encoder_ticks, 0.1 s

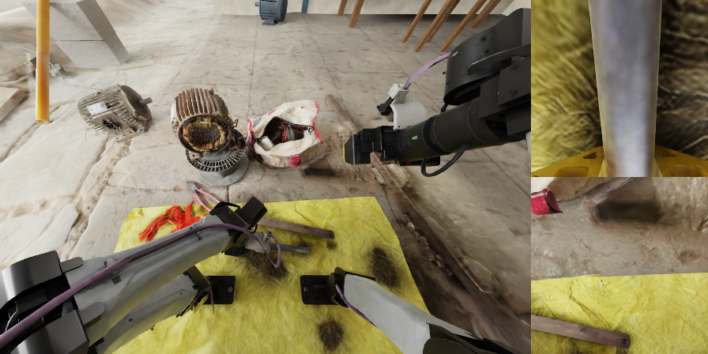R joints -12 76 96 -83 -7 -11, 273 -237 319, 46 3 -89, 2 -100 -2, 94. L joints -40 78 31 -43 -1 57, 134 88 13, 1 1 -100, -99 13 -1, 18. Camera 53 7 582, 52 0 -85, 0 -100 0
1915,2917,3144,1101,1967,1924,94,1589,2930,2399,1555,2039,2694,18

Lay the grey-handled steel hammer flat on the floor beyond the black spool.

1915,2917,3144,1101,1967,1924,94,1608,2846,2499,1359,2045,2706,0
